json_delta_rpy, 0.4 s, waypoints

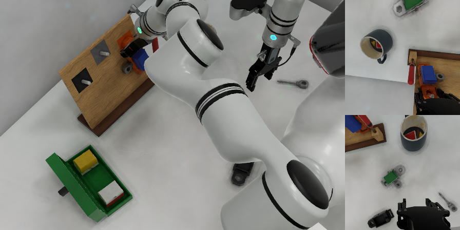R 246 -171 99, -1 13 -99, -15 -98 -13, 55. L 525 -16 148, 57 -7 -82, -6 99 -13, 45. Camera -31 463 1079, 33 -37 -87, -75 -66 0

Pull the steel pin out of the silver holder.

{"right": {"position": {"x": 27.2, "y": 47.3, "z": -10.5}, "rotation": {"roll": -3.2, "pitch": 1.5, "yaw": -19.6}, "grip": 0.90}, "left": {"position": {"x": -26.8, "y": 8.9, "z": 32.6}, "rotation": {"roll": 0.0, "pitch": 0.0, "yaw": -0.2}}}
